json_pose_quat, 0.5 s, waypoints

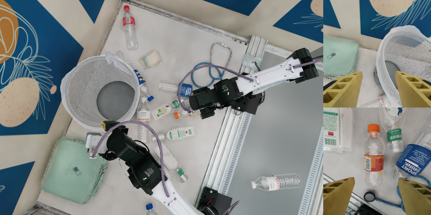R 207 -142 113, 17 15 -97, 62 -78 -1, 78. L 513 106 310, 83 -4 -55, 11 -97 24, 59. Camera 325 17 985, 4 -10 -99, -94 -35 0
{"right": {"position": [0.207, -0.142, 0.113], "rotation": [0.041, -0.938, -0.327, -0.106], "gripper": 0.078}, "left": {"position": [0.513, 0.106, 0.310], "rotation": [0.080, 0.874, 0.104, 0.467], "gripper": 0.059}}

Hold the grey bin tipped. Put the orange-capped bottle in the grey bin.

{"right": {"position": [0.198, -0.141, 0.117], "rotation": [0.028, -0.939, -0.333, -0.078], "gripper": 0.076}, "left": {"position": [0.519, 0.097, 0.310], "rotation": [0.072, 0.874, 0.112, 0.467]}}
